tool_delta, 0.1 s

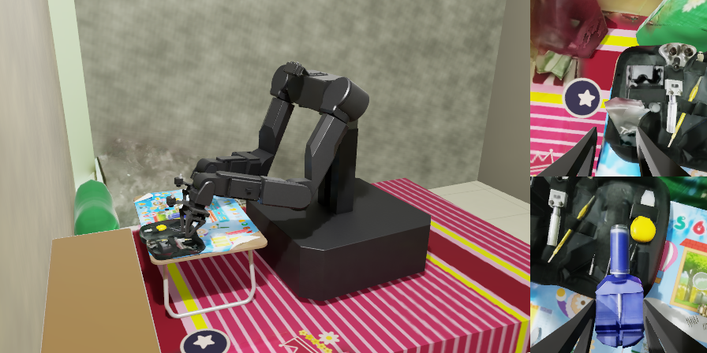R -280 726 1626, -39 87 -30, -60 0 80, 46. L -258 710 1419, -37 91 -21, -49 0 87, 38. Base. Camera 796, 0 34 94, 100 0 0

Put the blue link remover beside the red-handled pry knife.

R448506476492499508454 L500500500500500500501 B500500500
